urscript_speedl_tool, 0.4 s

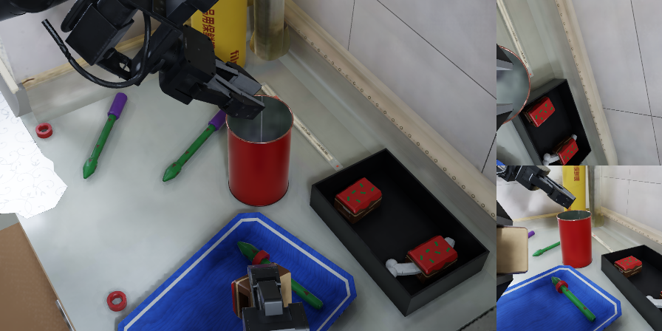R 15 635 375, -10 46 88, 5 89 -46, 42. L 1 654 676, 78 63 4, 10 -5 -99, 32. Camera 829, 0 76 65, 100 0 0

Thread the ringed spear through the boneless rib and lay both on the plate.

speedl(in_tool([0.000, 0.000, 0.000, 0.00, 0.00, 0.00]), a=5) # right
rq_move(255) # right
speedl(in_tool([-0.030, 0.147, -0.046, -0.05, -0.03, 0.27]), a=5) # left
rq_move(175) # left
